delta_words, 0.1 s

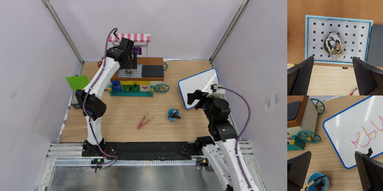R 283 639 372, -8 24 97, 96 27 1, 87. L -114 626 581, -1 76 65, 100 -2 4, 74. Camera 863, -2 86 51, 100 2 0

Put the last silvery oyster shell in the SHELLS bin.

R right 0 tipaway 0 L right 1 down 4 away 2 ccw 1 tipleft 1 open 1
